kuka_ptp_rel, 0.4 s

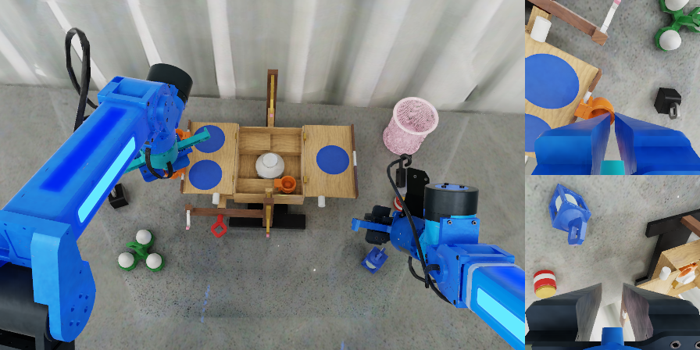R joints 1 101 44 2 -19 14, 386 -193 110, 53 30 -79, 3 93 37, 24. L joints -11 134 111 -61 -9 -39, 470 175 122, 11 13 -98, -48 88 6, 4. Camera 145 4 802, 42 0 -91, 1 -100 1

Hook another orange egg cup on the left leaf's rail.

R: GRIP(24.4)
L: PTP_REL {A1 -0.19, A2 -0.60, A3 -0.86, A4 0.69, A5 0.78, A6 0.26}
L: GRIP(0.0)
